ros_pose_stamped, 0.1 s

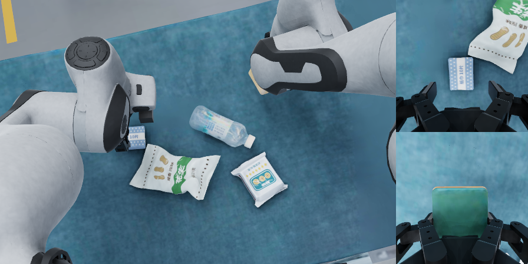R 522 -320 80, -1 -1 -100, -99 -14 1, 61. L 499 62 94, -2 -1 -100, -97 25 2, 78. Camera 140 8 1010, 31 -10 -95, -31 -95 0
right_pose: {position: {x: 0.5217, y: -0.3202, z: 0.0797}, orientation: {x: 0.756, y: -0.654, z: 0.000, w: 0.007}}
right_gripper: {position: 0.0610}
left_pose: {position: {x: 0.4986, y: 0.0623, z: 0.0942}, orientation: {x: 0.612, y: -0.791, z: -0.002, w: 0.012}}
left_gripper: {position: 0.0778}

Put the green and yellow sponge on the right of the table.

right_pose: {position: {x: 0.5262, y: -0.3227, z: 0.0410}, orientation: {x: 0.765, y: -0.644, z: -0.002, w: -0.002}}
right_gripper: {position: 0.0217}
left_pose: {position: {x: 0.5015, y: 0.0640, z: 0.0893}, orientation: {x: 0.616, y: -0.788, z: -0.001, w: -0.001}}
